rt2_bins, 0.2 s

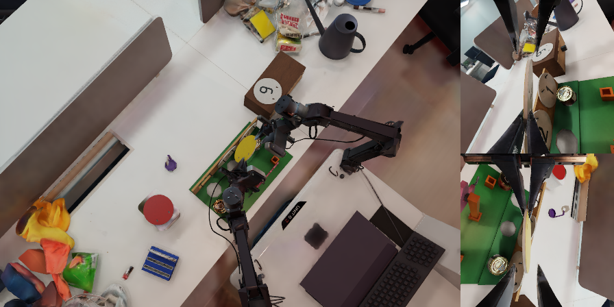R 309 -92 245, 35 62 -71, 78 23 59, 25. L 307 -1 207, 46 -84 -28, -78 -23 -59, 4. Camera 152 249 1498, 16 -18 -97, -76 -65 0

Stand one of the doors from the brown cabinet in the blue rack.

0 124 119 138 128 128 128 181 129 136 129 126 129 136 255
